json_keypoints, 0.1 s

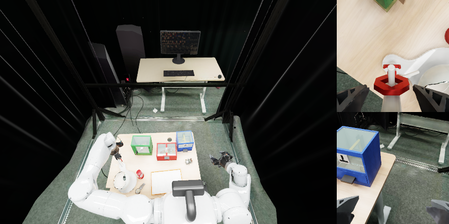R 361 -294 241, 78 24 -57, 30 -96 0, 79. L 394 469 208, 1 -1 -100, -79 -62 0, 50. Camera -57 72 1274, 64 -1 -77, -3 -100 -1
{"right": {"points": [267.1, -322.7, 310.1, 346.5, -246.4, 241.4, 375.6, -340.8, 241.3]}, "left": {"points": [393.0, 470.5, 328.1, 366.6, 447.4, 208.1, 421.6, 490.6, 208.1]}}

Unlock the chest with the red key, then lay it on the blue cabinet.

{"left": {"points": [391.2, 471.7, 318.2, 365.3, 447.8, 198.2, 420.7, 491.1, 198.3]}}
